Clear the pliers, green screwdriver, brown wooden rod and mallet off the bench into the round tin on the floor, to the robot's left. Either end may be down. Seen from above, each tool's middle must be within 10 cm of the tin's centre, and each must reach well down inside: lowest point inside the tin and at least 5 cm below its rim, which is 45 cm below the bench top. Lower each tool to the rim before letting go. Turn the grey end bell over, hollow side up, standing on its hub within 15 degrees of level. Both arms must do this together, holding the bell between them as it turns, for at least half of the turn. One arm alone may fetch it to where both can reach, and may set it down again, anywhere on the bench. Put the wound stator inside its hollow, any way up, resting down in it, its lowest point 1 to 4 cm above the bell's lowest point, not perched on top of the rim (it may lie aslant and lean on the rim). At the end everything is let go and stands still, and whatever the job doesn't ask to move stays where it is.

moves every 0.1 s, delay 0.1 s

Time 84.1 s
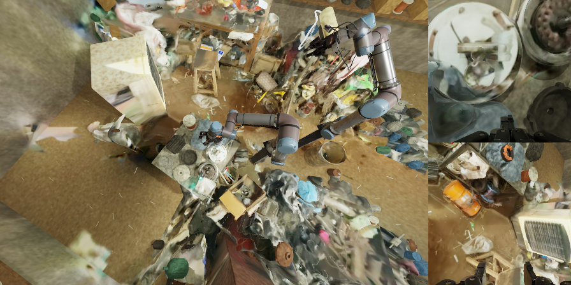C574 R654709475435576511426435513046 L485820345479597486440476424000

L547502539509453490500
L546502538509454490500
L539501533507461491500
L532501528506467493500
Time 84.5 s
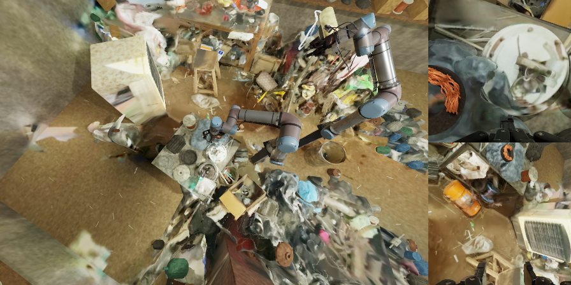C574 R654709475435576511426435513046 L496821354493599488473486405000

L522499519504477495500
L513498512503486497500
L507498507502492499500
L503497504501496500500
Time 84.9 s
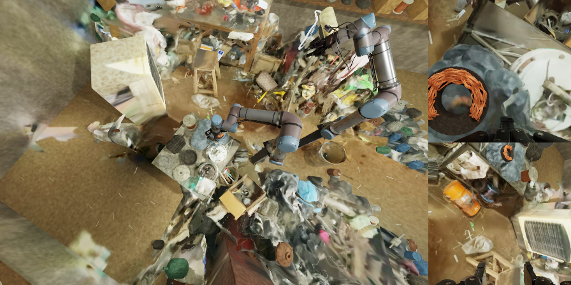C574 R654709475435576511426435513046 L502822358500600490490490401000

L501497503
L500497502
L500498501
L500498501
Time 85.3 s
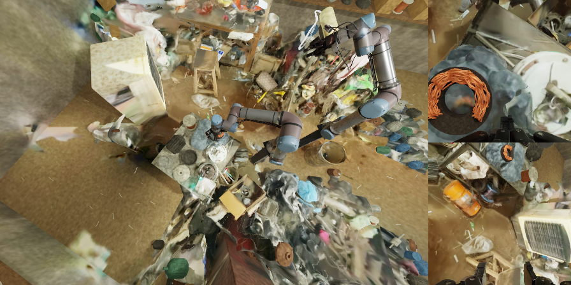C574 R654709475435576511426435513046 L502822359500600491492491401000

L500498500
L500498500
L500498500
L500497500
L500497500
L500497500
L500498500
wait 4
L505510500500501500500
L511521500
L514530501500502500500
L515536501
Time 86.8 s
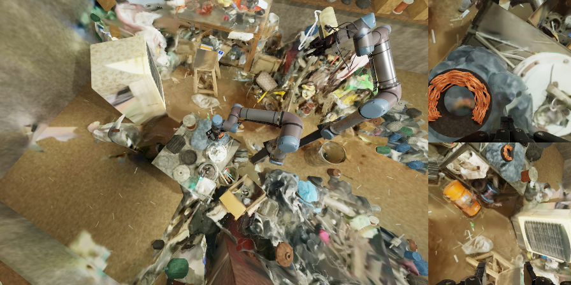C574 R654709475435576511426435513046 L504824359500600491491491401000

L512535501
L508532502
L505524505
L503517509
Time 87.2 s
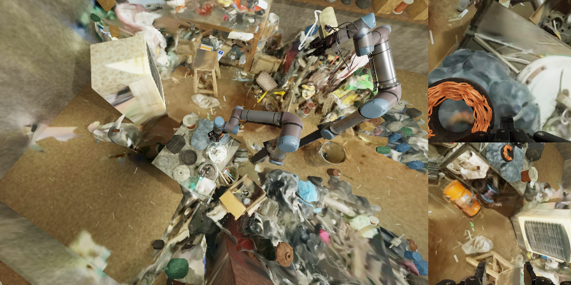C574 R654709475435576511426435513046 L506832359499600491490491401000

L502511512
L502507514
L502504515
L502503516
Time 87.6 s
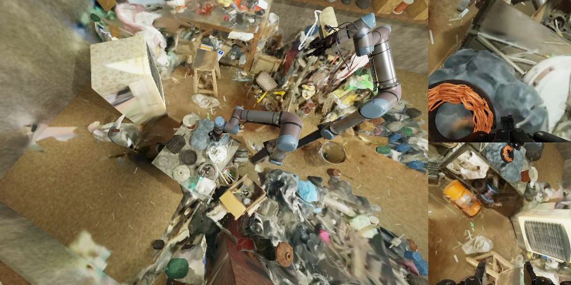C574 R654709475435576511426435513046 L507834362499600491490491401000

L501502512
L501502509
L500502505
L500502503
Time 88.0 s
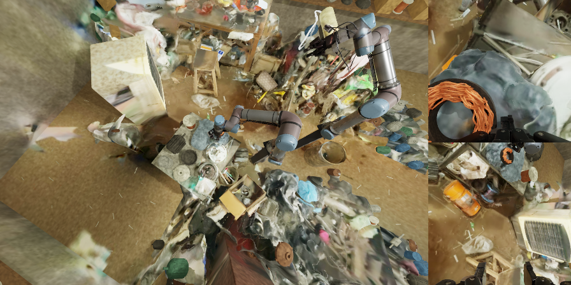C574 R654709475435576511426435513046 L507834364499600491490491401000

L500502502
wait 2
L500486501
L499471500
L502460509491502503540
L504451519482503506540
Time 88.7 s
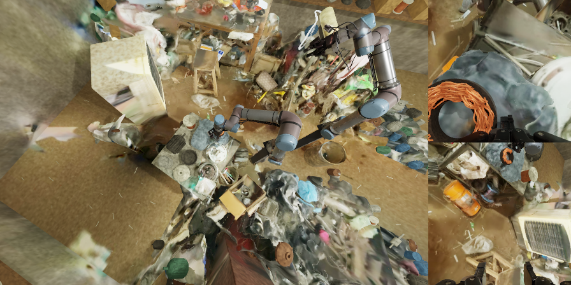C574 R654709475435576511426435513046 L507831365500600490490490401000

L508459533468505509540
L511467545458507512540
L513475554450509515538
L514480559446510516523
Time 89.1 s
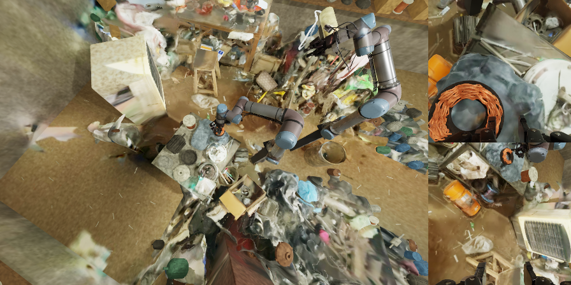C574 R654709475435576511426435513046 L510823373492593463487463408040

L514489559443511517512
L513495557442511518512
L513505551442511518500
L513513547442512518500
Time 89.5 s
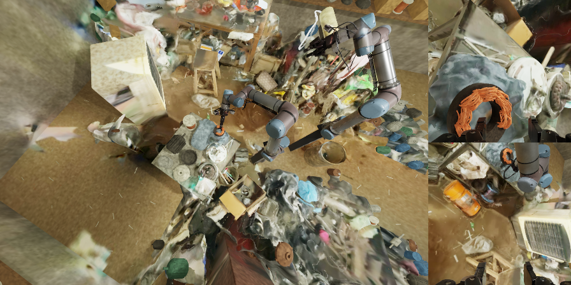C574 R654709475435576511426435513046 L514821386478563426489423437052

L513519542443512517500
L513523540444512516500
L510528533449511514500
L508532527454510513500
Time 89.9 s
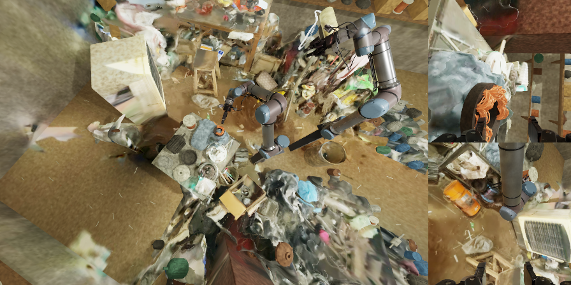C574 R654709475435576511426435513046 L517826396465519408497402481052

L502536515466507509500
L498539504477505506500
L497530500487503504500
L497521498493502502500
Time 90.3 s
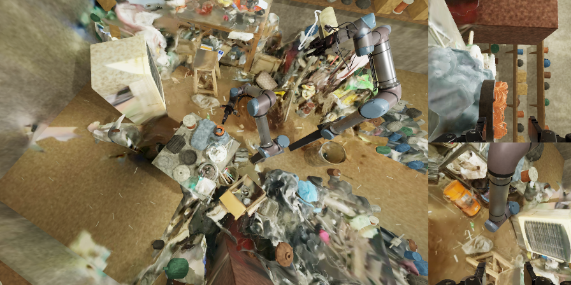C574 R654709475435576511426435513046 L518835399460491409505400508052

L498512498497501501500
L498506498
L498502498
hold
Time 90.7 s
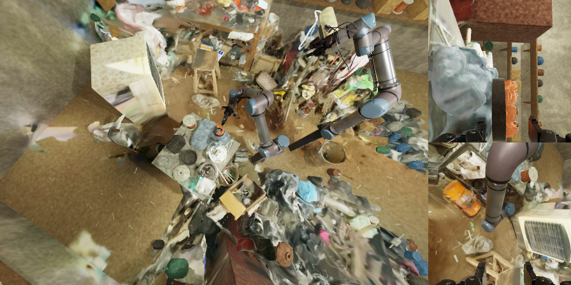C574 R654709475435576511426435513046 L518838399459488410506401511052

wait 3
L497498492
L494496484
L493495480
L492494479
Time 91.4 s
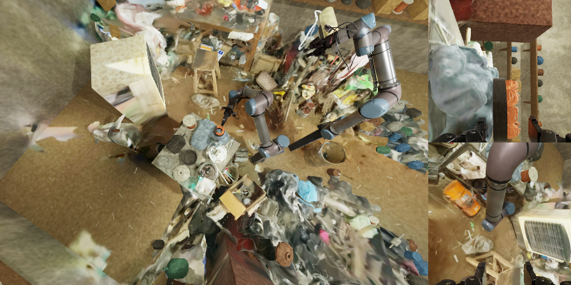C574 R654709475435576511426435513046 L517838396459488410505401511052

L492495480
L492495481
L492496481
L492496481
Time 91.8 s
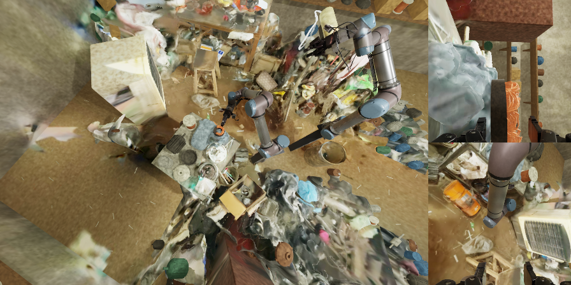C574 R654709475435576511426435513046 L515837392459488410505401511052

L494497486500500500460
L496497491500500500460
L498498495500500500460
L499498497
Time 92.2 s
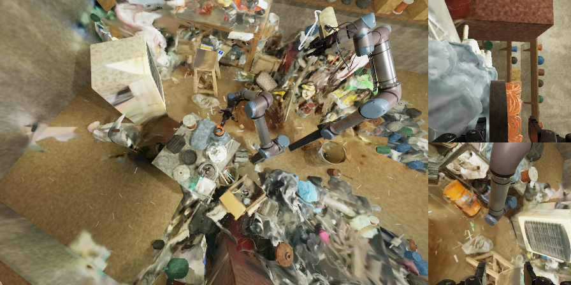C574 R654709475435576511426435513046 L513836388459488410505401511039

L500498499500500500461
L500498499500500500461
L500498500500500500461
hold
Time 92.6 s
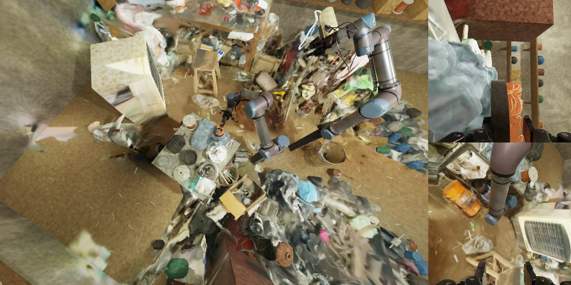C574 R654709475435576511426435513046 L513836388459487410505401511039

L501486501
L501475502
L498462501502500500490
L495454500503500499490
L481451492507501497490
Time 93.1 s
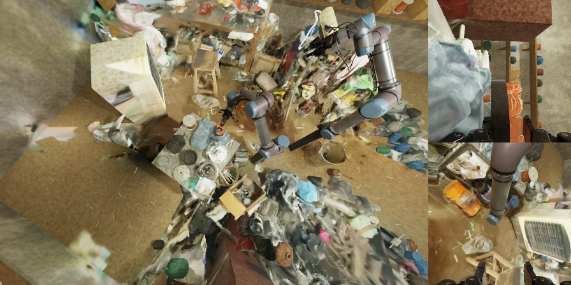C574 R654709475435576511426435513046 L513830388459488410505401511039

L468452484511501494490
L453458476516502492490
L443463470519503490490
L440470468520503490490
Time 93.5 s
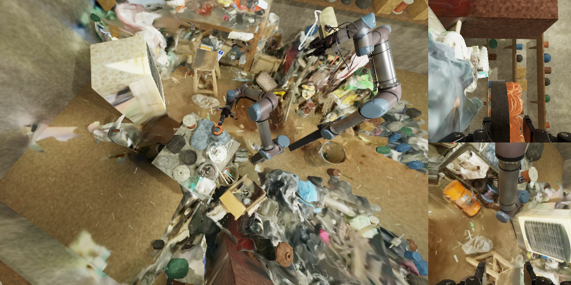C574 R654709475435576511426435513046 L505819384458500409500400501039

L440475466520503490490
L443479466519503491490
L446482466518503491490
L449486465516503492490
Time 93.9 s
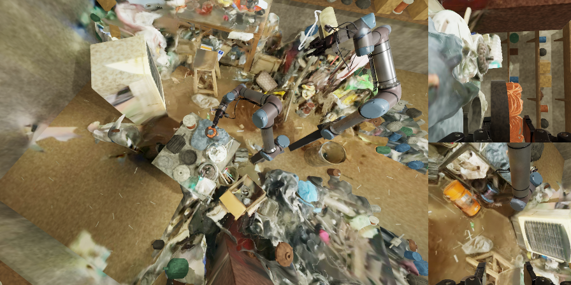C574 R654709475435576511426435513046 L491814376457518412491402484039

L451489465515503492490
L452492462515503493490
L452495460515503493490
L450498454515503493490
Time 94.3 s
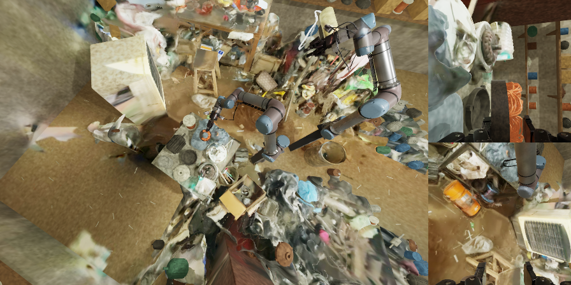C574 R654709475435576511426435513046 L479813367457533416483406472039

L448502449516503492490
L445505443517504492490
L442508438517504492490
L439512434518504491490
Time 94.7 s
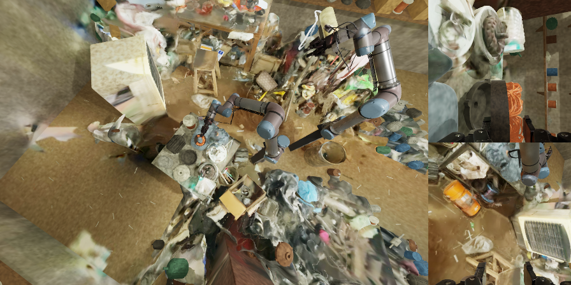C574 R654709475435576511426435513046 L467814354458547422476412459039

L437512432518504491490
L439516432517503492490
L441518434516503493490
L450524442513503494490
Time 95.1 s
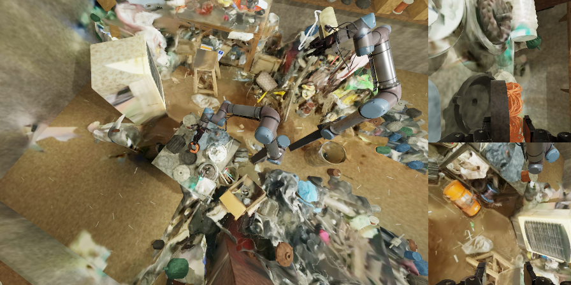C574 R654709475435576511426435513046 L452818338461561431468421448039

L458528449510502496490
L468531459506502498490
L475532466504501499490
L483525477
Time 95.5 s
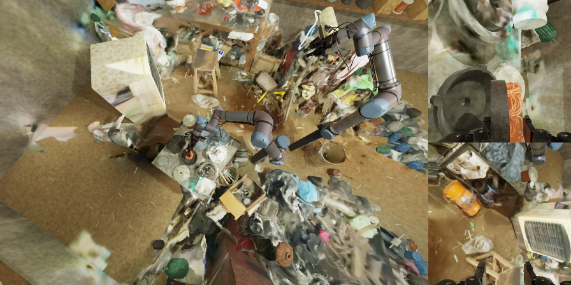C574 R654709475435576511426435513046 L443825326462568437465426442039

L489517485
L494509492
L496504497
L497501499
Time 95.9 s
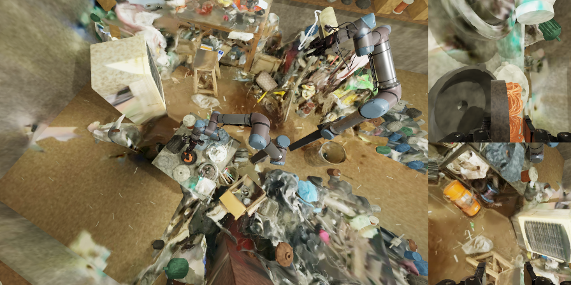C574 R654709475435576511426435513046 L441829322463569438464427442039

L498500500
L498499500
L498499501
L497509500
L496518500
L496524499
L496527499
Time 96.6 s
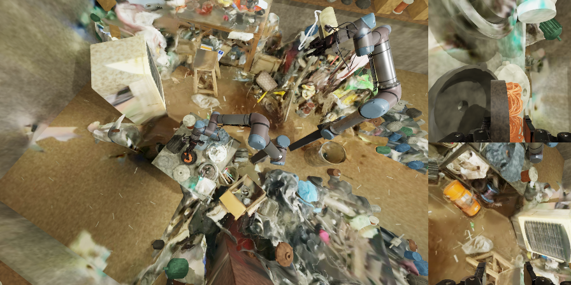C574 R654709475435576511426435513046 L440831322462569438464427441039

L497525499
L498522500
L498519500
L499517500
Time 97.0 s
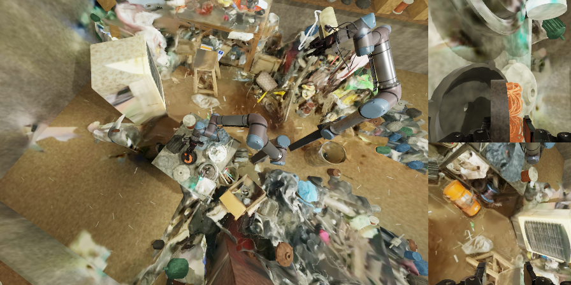C574 R654709475435576511426435513046 L440837322462569438464427441039

L499512500
L499508500
L499504500
L499502500
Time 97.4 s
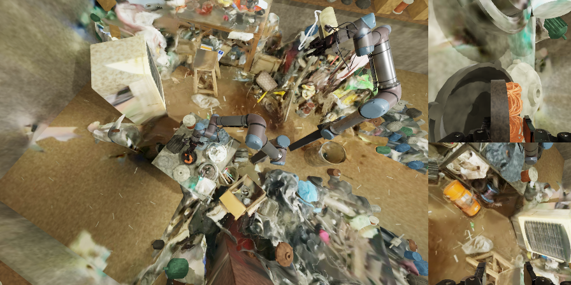C574 R654709475435576511426435513046 L440840322462568438464427441039

hold
L500501501500500500524
L501501502499500500524
L502500503500500500524
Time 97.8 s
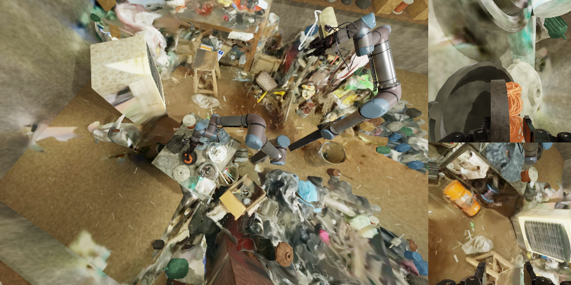C574 R654709475435576511426435513046 L440840322462568438465427442039

L502499503500500500524
L503498505500500500519
L503496505
L503493506
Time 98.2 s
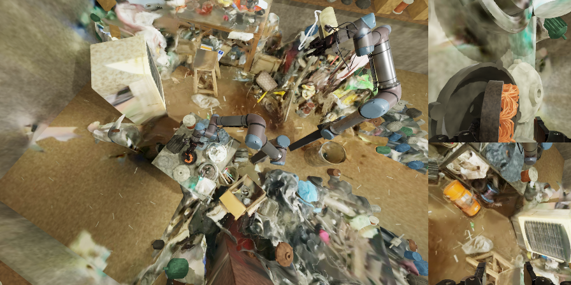C574 R654709475435576511426435513046 L440840322462568437465427442063

L504490507
L505488509
L505487510
L505483510
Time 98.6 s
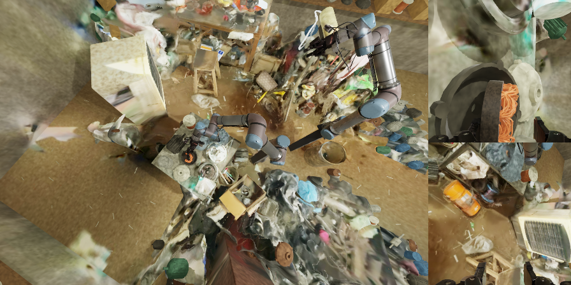C574 R654709475435576511426435513046 L441839324462568437465427442063

L505480510
L505468509
L505458509
L505448510
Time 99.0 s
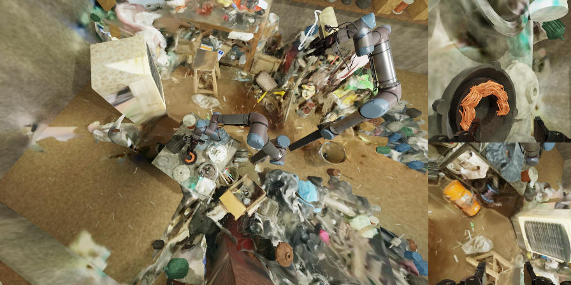C574 R654709475435576511426435513046 L442834326462568437464427442063

L505440511
L507430515
L509423519
L510428519
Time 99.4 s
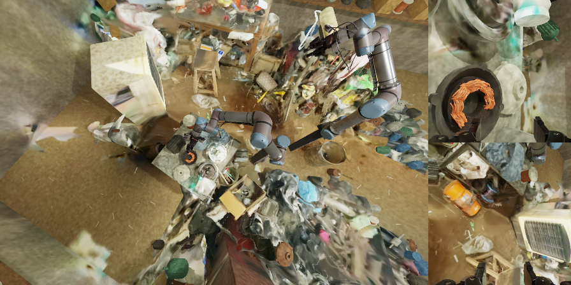C574 R654709475435576511426435513046 L443820329462568437465427442063

L509434518
L507453513
L505469509
L503481505
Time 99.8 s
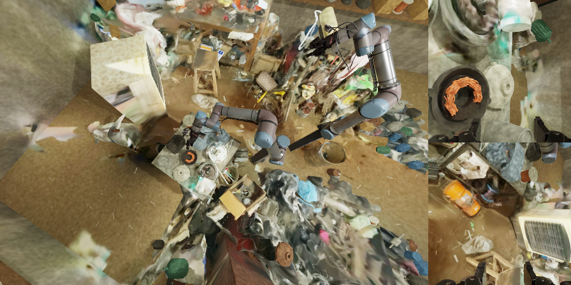C574 R654709475435576511426435513046 L445806332462568437465427442063

L502489503
L501493502
L501495502
L501496502
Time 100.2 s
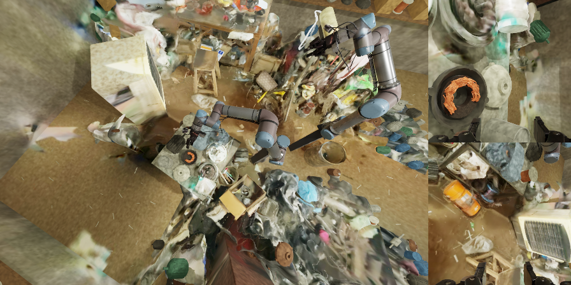C574 R654709475435576511426435513046 L445804333462568437465427442063

L501496502
L500497501
hold
hold
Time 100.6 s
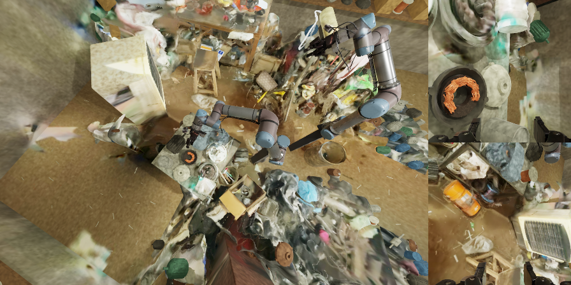C574 R654709475435576511426435513046 L446803333462568437465427442063

hold
hold
hold
hold
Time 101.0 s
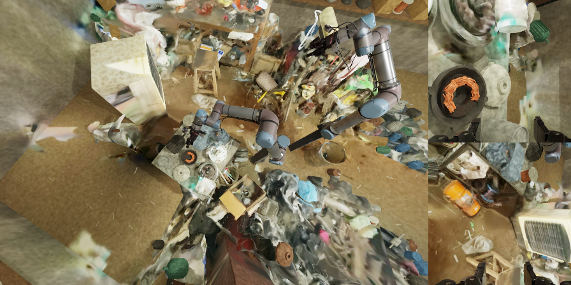C574 R654709475435576511426435513046 L446803333462568437465427442063

hold
hold
hold
hold
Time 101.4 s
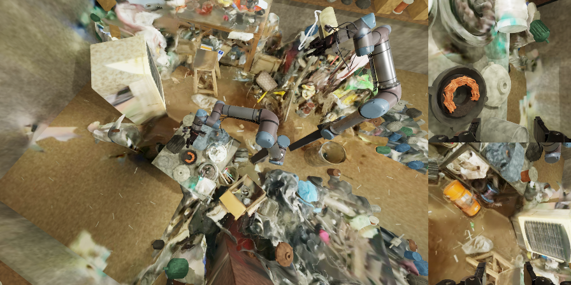C574 R654709475435576511426435513046 L446803333462568437465427442063

hold
hold
hold
hold
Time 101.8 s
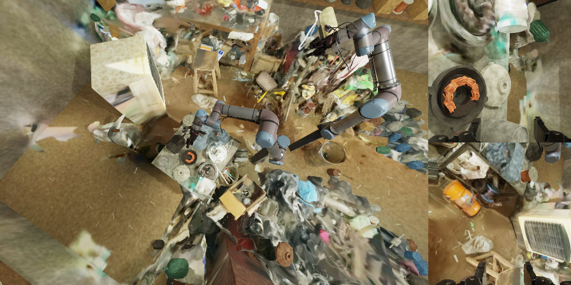C574 R654709475435576511426435513046 L445803333462568437465427442063

done
